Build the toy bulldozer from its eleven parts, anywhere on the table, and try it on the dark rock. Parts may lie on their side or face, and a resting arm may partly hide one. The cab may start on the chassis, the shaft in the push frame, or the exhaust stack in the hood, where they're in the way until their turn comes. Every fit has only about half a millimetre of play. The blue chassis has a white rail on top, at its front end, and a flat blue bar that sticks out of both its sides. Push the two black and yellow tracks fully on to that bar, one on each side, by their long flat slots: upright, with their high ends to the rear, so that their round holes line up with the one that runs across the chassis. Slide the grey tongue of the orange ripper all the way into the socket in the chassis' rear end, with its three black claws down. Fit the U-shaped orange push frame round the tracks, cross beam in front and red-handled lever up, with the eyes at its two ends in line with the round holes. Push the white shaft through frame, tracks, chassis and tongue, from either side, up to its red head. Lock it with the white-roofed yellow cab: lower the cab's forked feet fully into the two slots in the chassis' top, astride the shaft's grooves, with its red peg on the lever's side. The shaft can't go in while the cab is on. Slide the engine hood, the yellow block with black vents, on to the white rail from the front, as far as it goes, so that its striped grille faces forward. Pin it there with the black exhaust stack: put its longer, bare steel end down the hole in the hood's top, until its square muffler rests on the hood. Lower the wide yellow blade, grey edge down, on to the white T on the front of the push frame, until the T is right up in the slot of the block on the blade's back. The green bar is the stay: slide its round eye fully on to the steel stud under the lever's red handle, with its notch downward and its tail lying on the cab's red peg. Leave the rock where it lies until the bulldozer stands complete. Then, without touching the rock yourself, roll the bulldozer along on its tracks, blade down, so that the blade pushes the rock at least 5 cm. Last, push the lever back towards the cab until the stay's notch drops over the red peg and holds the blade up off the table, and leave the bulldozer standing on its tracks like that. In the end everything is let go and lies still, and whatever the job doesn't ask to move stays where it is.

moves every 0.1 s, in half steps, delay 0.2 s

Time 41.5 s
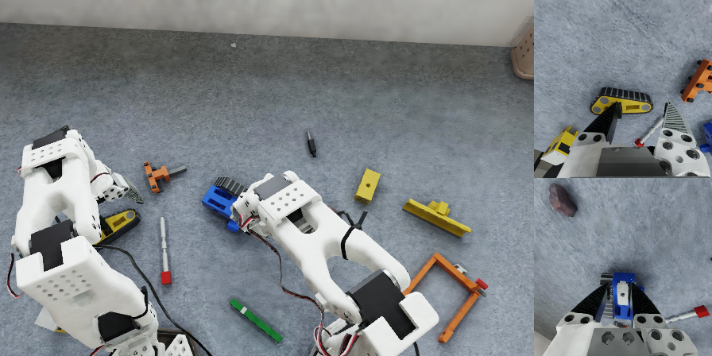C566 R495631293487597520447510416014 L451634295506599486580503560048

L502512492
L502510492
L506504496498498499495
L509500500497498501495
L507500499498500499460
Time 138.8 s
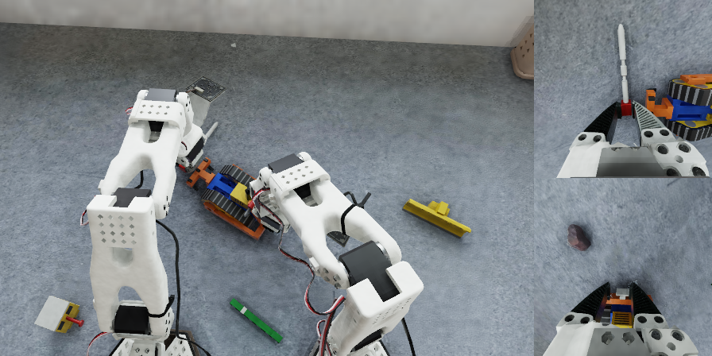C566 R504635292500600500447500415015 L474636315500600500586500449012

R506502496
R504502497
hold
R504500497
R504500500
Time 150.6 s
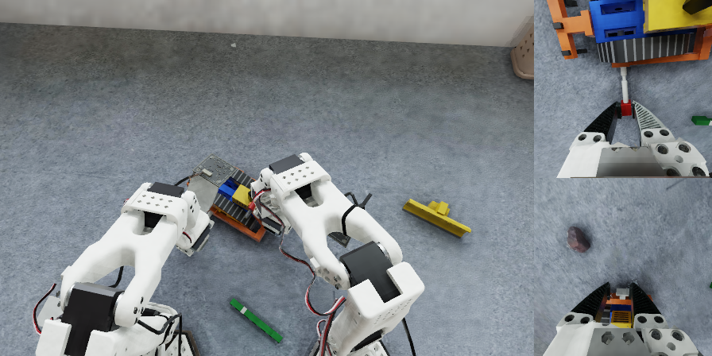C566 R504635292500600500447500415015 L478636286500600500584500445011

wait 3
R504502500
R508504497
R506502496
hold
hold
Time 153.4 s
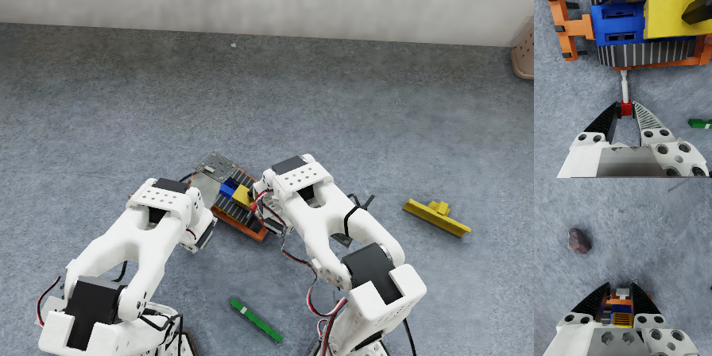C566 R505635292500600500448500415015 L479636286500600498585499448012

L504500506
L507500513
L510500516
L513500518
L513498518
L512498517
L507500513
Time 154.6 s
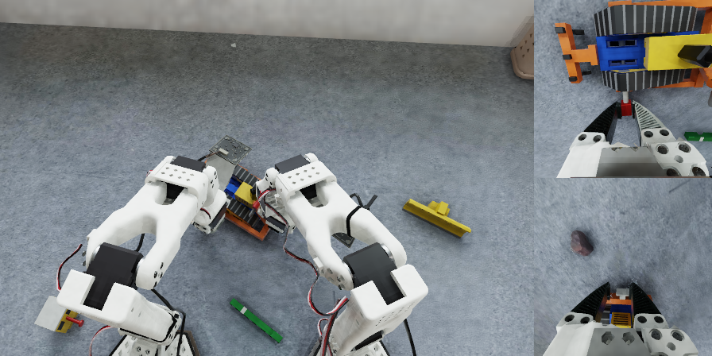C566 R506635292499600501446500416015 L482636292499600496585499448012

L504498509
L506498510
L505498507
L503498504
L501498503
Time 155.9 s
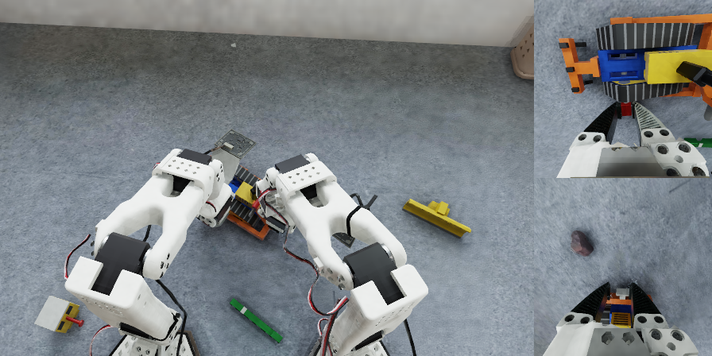C566 R506635292499600501446500416015 L484636294499600497585499448011

L508498511
L508496511505500498490
L507498508505500498490
L507498508505502498490
L507498508
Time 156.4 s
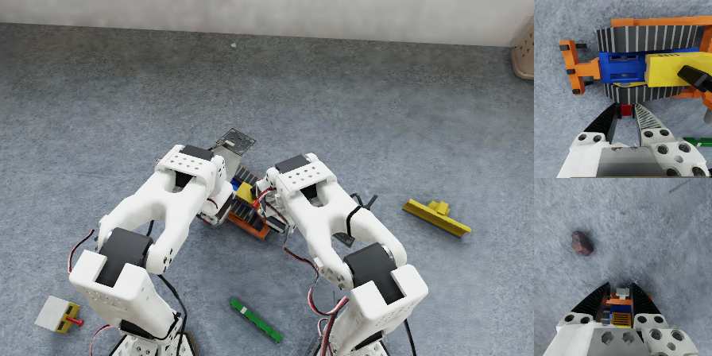C566 R506635292499600501446500416015 L484636294499600495586499448011

L507496508505500498490
L505498507
L506498505
L504498504
L503498504
L503498504
L503500504
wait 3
L496500496497500501490
L492500489495498502490
L488502487495496502490
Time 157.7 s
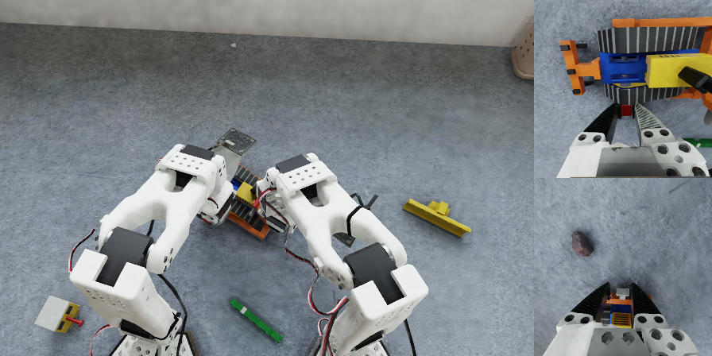C566 R506635292499600501446500416015 L484636295499600495586499449011

L488504487492498503490
L489504486495498502490
L486504484497500501490
L485504481
L482504478492498503490
L482504478492498503490
L482504478492498503490
L483502480492498503490
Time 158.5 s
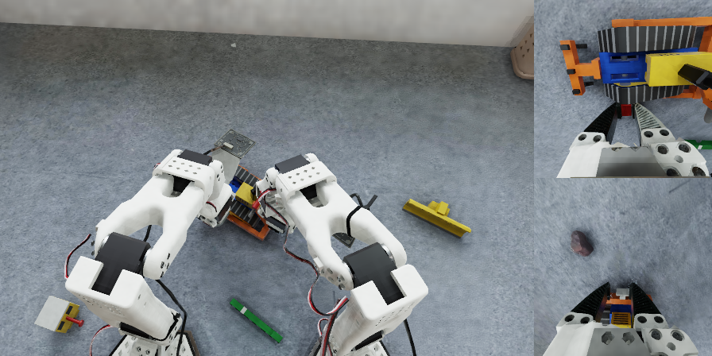C566 R506635292500600500447500415015 L484637294500600498586499449011

L485502481489500504490
L486504484489500504490
L487504482489500504490
L485504481489498504490
L485504481489500504490
L488502487492498503490
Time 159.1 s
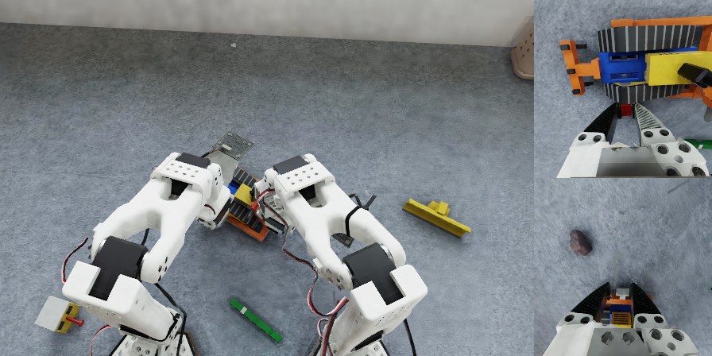C566 R505635292500600500447500415015 L483637294500600499586500449011

L492502489495498502490
L495502493
L496502494
L497502496
hold
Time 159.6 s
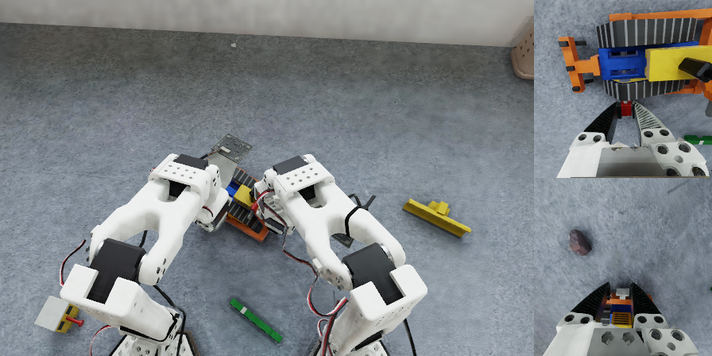C566 R505635292500600500447500415015 L483636293499600497586499448011

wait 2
L504500504503500499490
L507500508
L512498513505498498490
L512498515508498497490
L512496515508498497490
L510496512
L509498509503500499490
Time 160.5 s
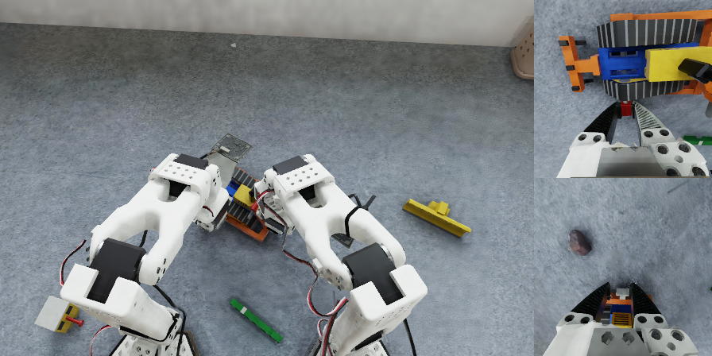C566 R505635292500600500447500415015 L483636293499600497586499450011

L510496512
L510496512
L509498509
L505498507
L504498504
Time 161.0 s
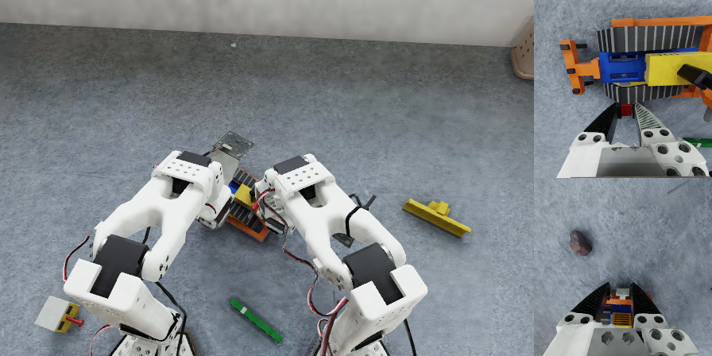C566 R505635292500600500447500415015 L484636294499600497586499450011

L505498507
L506498505
L504498504
L503498504
L503500504
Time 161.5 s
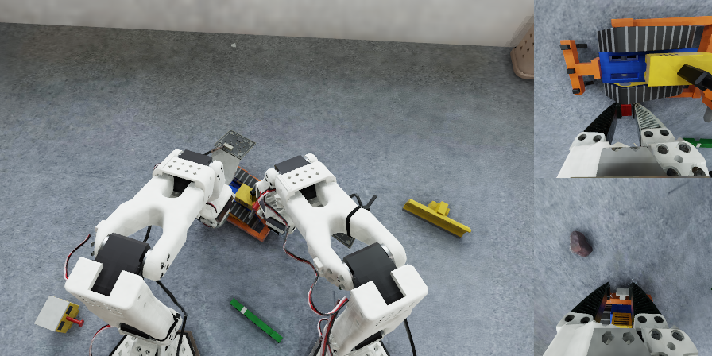C566 R506635292500600500447500415015 L484636294499600497586499450011

L503500504
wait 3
R501502498496498498490 L501496503508504497490
R501502498495496497490 L501496503511506496490
L501500503505504498490
L503500504
hold
L503498504
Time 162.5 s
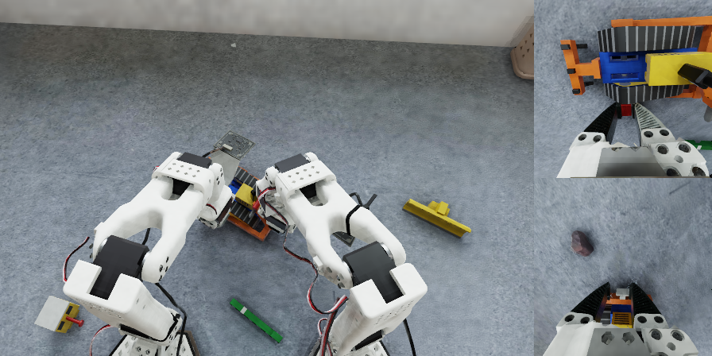C566 R506635292500600500447500415015 L484637294500600499587500450011

hold
hold
hold
hold
R497506496500496500490
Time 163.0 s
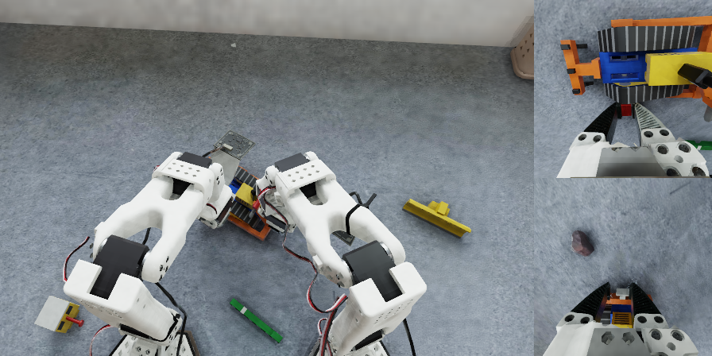C566 R506635292500600499447499415015 L484637294500600499587500450011

R495510493500492500490
R496510491498492499490
R496510494498492499490
R496510494498492499490
R496508494500494500490
R496504494
R496504494
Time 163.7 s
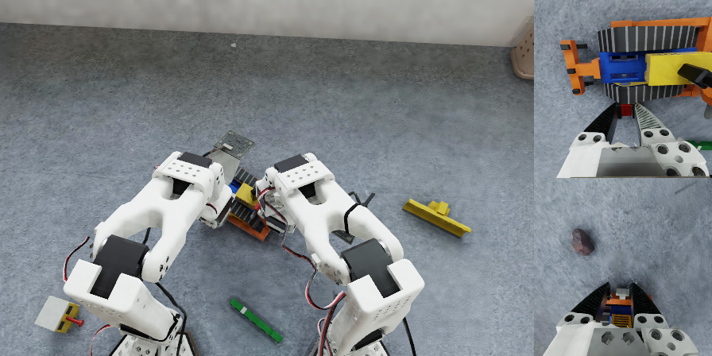C566 R506637292500600500450500413015 L484637294500600499587500450011

R496502496
R496502494
R496502494
R497502496
hold
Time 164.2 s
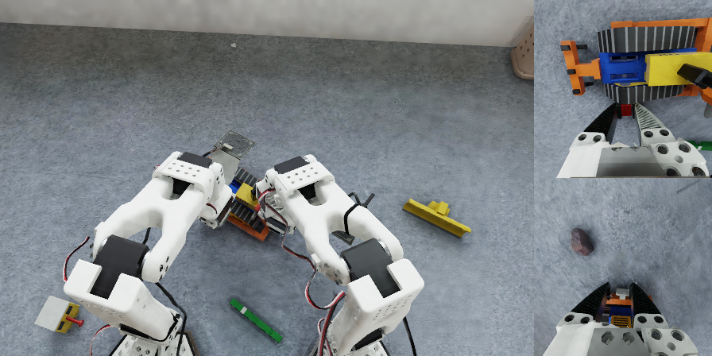C566 R506637292500600500450500413015 L484637294500600499586500450011

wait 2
R503498504500502500514 L495502493497498501490
R509498509502506501505 L489500490495496502490
R507498508502508501500 L489502490495498502490
R507498508500506500500 L491502491
R509498509500506500500 L491500491
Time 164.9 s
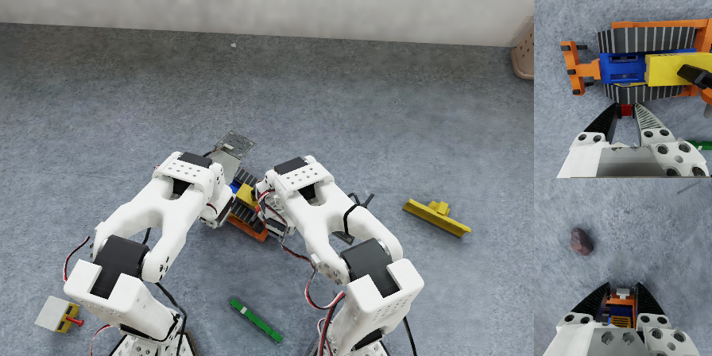C566 R506637292500600500451500413020 L484636294500600499586500449011

R510498507500506500500 L491502491495496502490
R509498509500508500500 L491502491495496502490
R509498509500508500500 L496502494495494502490
R509498509502508501500 L501502498497494501490
R510498507502508501500 L502502501
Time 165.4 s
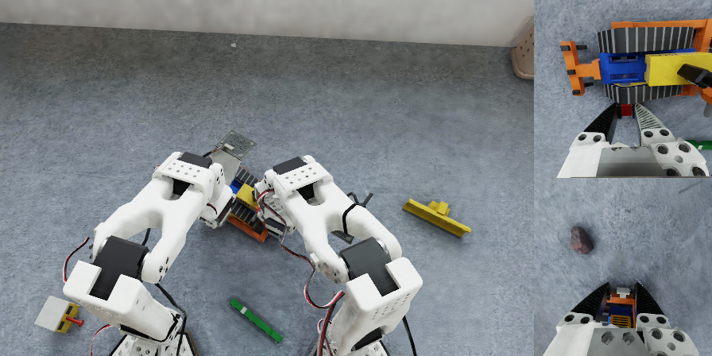C566 R505637292500600500452500412020 L484636294500600500586500448011

R509498509502510501500 L501500503
R510498507500508500500 L503500504
R506498505 L502502505
R503500504
R504500502
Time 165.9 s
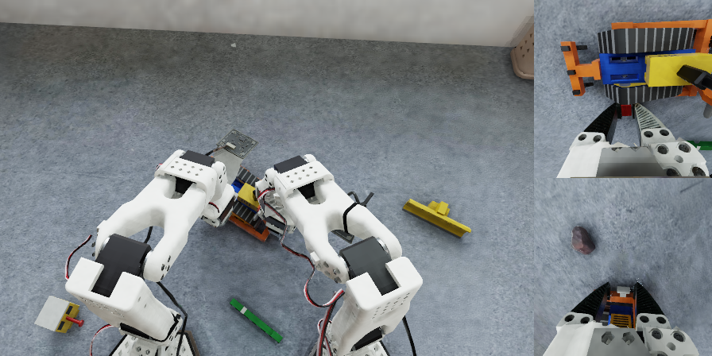C566 R506637293500600500451500413020 L485636295500600499586500448011

hold
hold
hold
hold
hold
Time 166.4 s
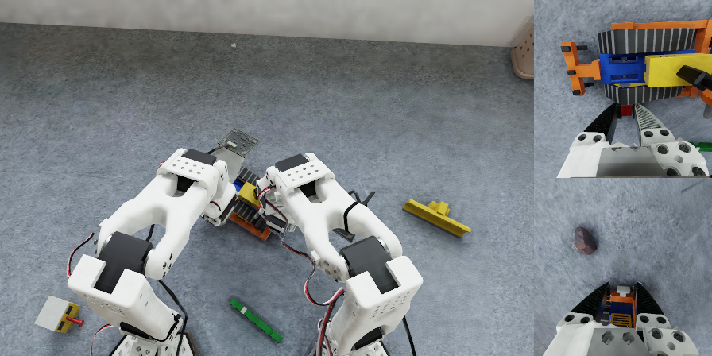C566 R506637293500600500451500413020 L485636295500600499586500449011

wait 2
R496500498502498501500 L498496504
R494500499504496502500 L497492505503498499490
R496500500 L500494504
L505498503500502500490
L506498505
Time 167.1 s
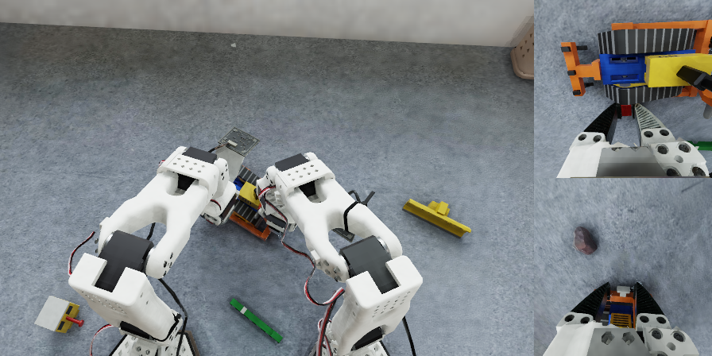C566 R506637293500600500451500413020 L485636295500600498586499449011

L504498509
L504496509
L504498504
L504498504
L503498504
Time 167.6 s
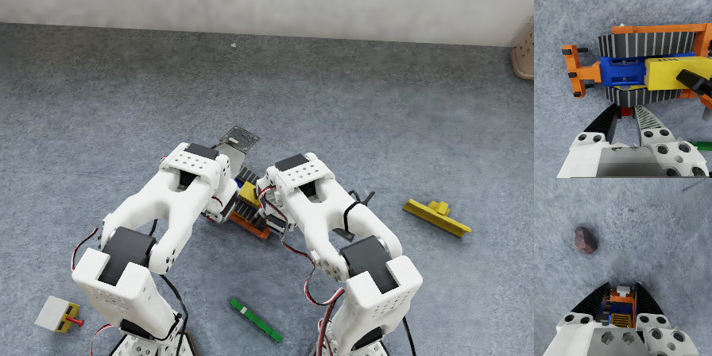C566 R506637293499600500451500413020 L485636295499600497586499449011

L502498505
L503498504
L503498504
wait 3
L503498504505500498490
L504498506508500497490
L504500506508500497490
L504498506508500497490
L503498504506500496490
L503498504505500498490
L503498504
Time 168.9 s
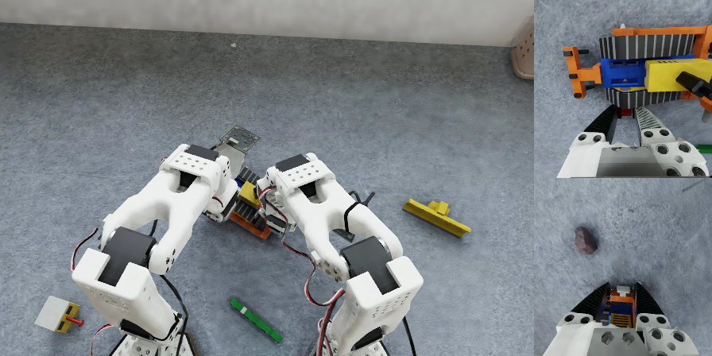C566 R506637293499600501451500413020 L485636296500600499586500449011

L502496505
L503498504
L503498504
R503496504 L494506490495500502514
R505494507500502500500 L488512478487502504507
R504480509 L488506485489502504506
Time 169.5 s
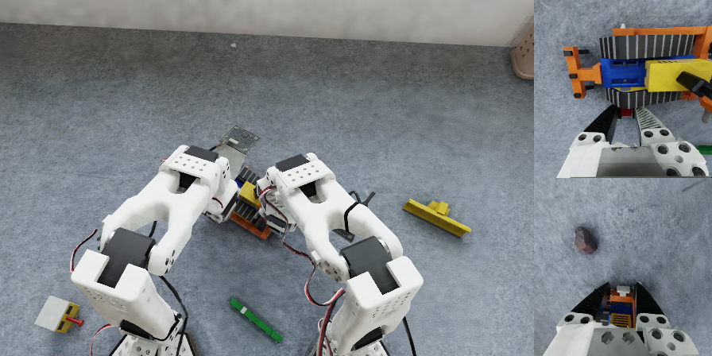C566 R506637293499600501451500413020 L486636297501600502586500450013

R503468508 L488502487489502504500
R519452521504512502500 L488492487489502504500
R534442531505524503500 L488484485487500504500
R530458529505522503500 L488492480486502506500
R537482525504526502500 L474478480484494505500
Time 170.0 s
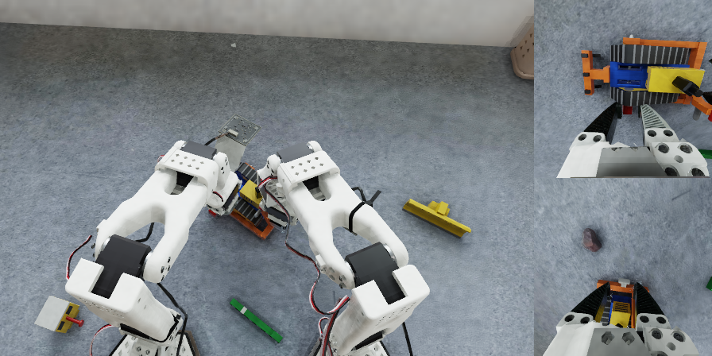C566 R508629295500600499447499415020 L486632299503600507586501450019

R551494528500534500500 L461458480484486505500
R548496524500530500500 L465462485487488504500
R554500523500532500500 L452488480482480504505
R568500525500540500500 L436500477479468505505
R579498522500546500500 L430506474479464503506
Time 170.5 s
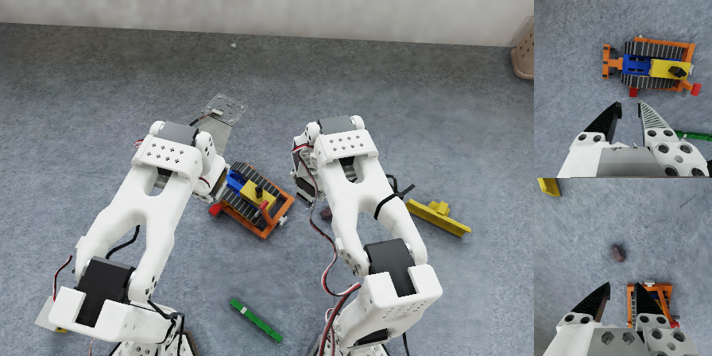C566 R517626300500600502431501427020 L481622299502600508591501459020

R579498517500544500500 L435512469479466501500
R552498513502558501500 L437516466482466500500
R523498507504572500500 L439516465483466498500
R510498503503576499500 L444516460481464497500
R511498501502576501500 L447516458481464497500
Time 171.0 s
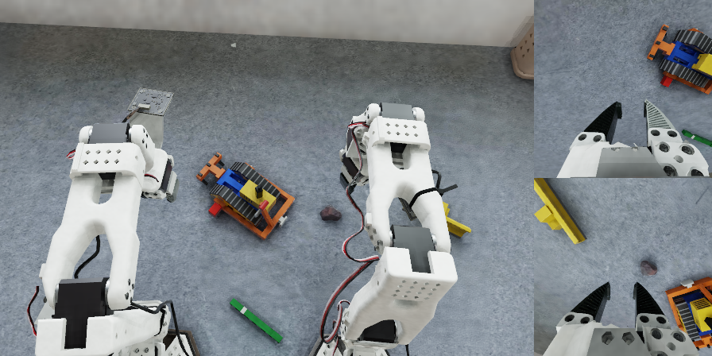C566 R529626304500600501406501465020 L466621297499600508600501490025

R541498503503560499500 L469516464483440494500
R571498502500546500500 L491516473484412492500
R583498499500544500500 L501516476485408490500
R582500497500542500500 L501516476483412489500
R554500496500528500500 L500514478484450492500
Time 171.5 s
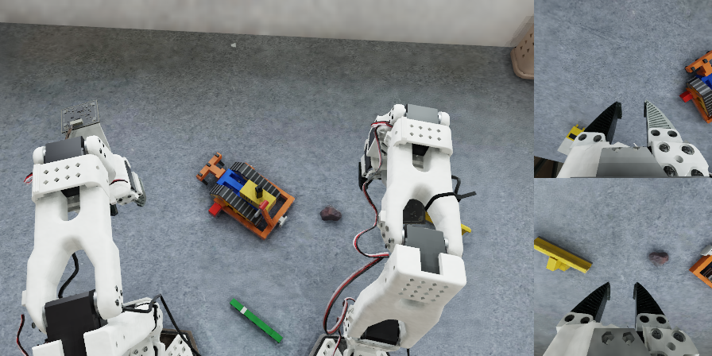C566 R539626305501600502401501512020 L459621295498600508587498549026

R554500491500528500500 L503514477484450492500
R568500485500534500500 L505516478482424491500
R556500486500528500500 L503518477482448491500
R552508486503526499500 L503516477484450492500
R565516481504534497500 L504516475482426491500
